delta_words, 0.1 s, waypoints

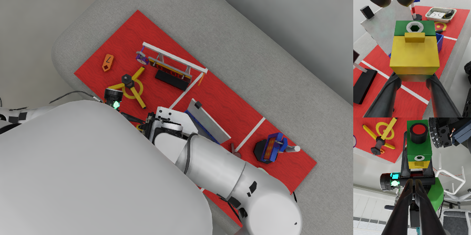R -71 566 60, -42 88 22, -23 13 -96, 6. L -75 642 68, 92 36 -13, -21 18 -96, 28. Camera 795, 0 99 15, 100 0 0

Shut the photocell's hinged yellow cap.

R right 5 up 4 near 4 tipnear 4 cw 2 tipleft 6 close 6 L left 2 down 9 near 13 tipnear 3 tipleft 1 close 28
